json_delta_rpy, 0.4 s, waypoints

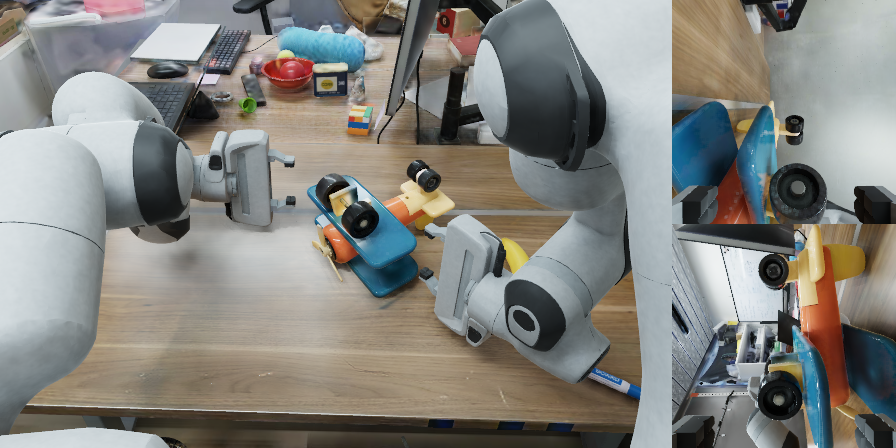R 510 -114 122, 74 67 -2, -2 0 -100, 78. L 708 126 116, -2 -100 -3, -1 -3 100, 78. Camera -151 19 736, 77 2 -64, 2 -100 0

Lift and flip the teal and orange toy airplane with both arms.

{"right": {"position": {"x": 44.6, "y": 33.0, "z": -12.2}, "rotation": {"roll": -0.1, "pitch": -0.8, "yaw": -0.5}}, "left": {"position": {"x": 5.7, "y": -49.3, "z": -6.3}, "rotation": {"roll": -1.8, "pitch": 0.8, "yaw": 0.5}}}
